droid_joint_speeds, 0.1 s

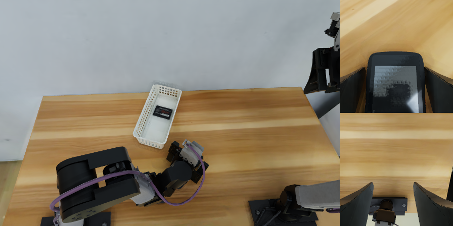R joints -11 84 111 -88 -5 -10, 269 -373 322, 48 0 -88, 0 -100 0, 59. L joints -73 114 35 56 -29 -11, 202 -54 19, 71 -62 -34, -66 -75 -1, 86. Camera -47 72 742, 52 -7 -85, -8 -100 4

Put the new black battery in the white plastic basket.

[0.00, 0.00, 0.00, 0.00, 0.00, 0.00, 0.31, 0.01, -0.33, 0.04, -0.35, 0.01, 0.01, 0.00]
